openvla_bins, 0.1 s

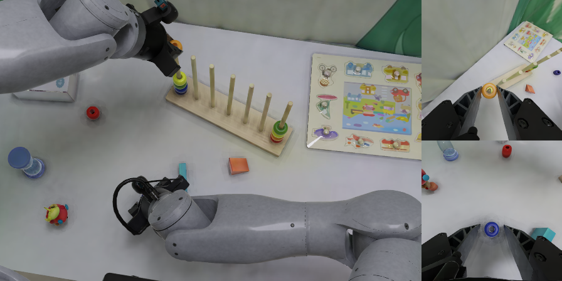R -130 113 1078, -34 -11 94, 73 -66 19, 44. L -68 -164 943, 41 -5 91, 59 78 -22, 27. Camera 1092, 0 -28 -96

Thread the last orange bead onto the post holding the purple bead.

128 128 130 128 128 128 145 128 128 130 128 128 128 0
